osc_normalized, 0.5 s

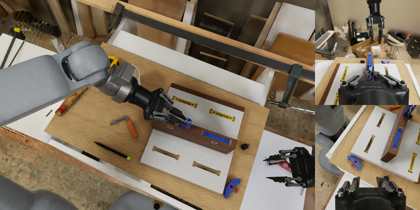R 359 -226 506, -11 38 -92, 89 45 8, 42. L 378 32 545, 7 -86 -50, -100 -9 0, 12. Camera 167 18 1161, 34 15 -93, 42 -91 0

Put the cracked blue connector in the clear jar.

[-0.089, 0.082, -0.160, -0.092, -0.046, 0.489, 0.18, 0.056, 0.131, 0.199, -0.187, -0.020, 0.072, 1.00]
